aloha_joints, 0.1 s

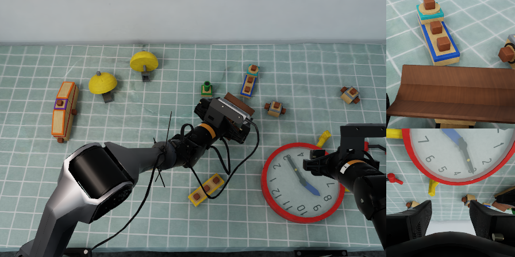R joints 1 54 -30 -3 36 5, 239 -294 146, 56 0 -83, 0 100 1, 53. L joints -50 126 -68 -15 -27 5, 395 -104 47, 68 -56 -47, -62 -79 4, 98. Camera -7 -3 852, 40 0 -92, 1 -100 0
[-0.874, 2.199, -1.193, -0.268, -0.477, 0.081, 0.99, 0.025, 0.950, -0.530, -0.051, 0.627, 0.084, 0.53]

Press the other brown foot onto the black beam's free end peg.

[-0.865, 2.223, -1.226, -0.250, -0.467, 0.069, 1.00, 0.024, 0.936, -0.538, -0.048, 0.634, 0.072, 0.54]
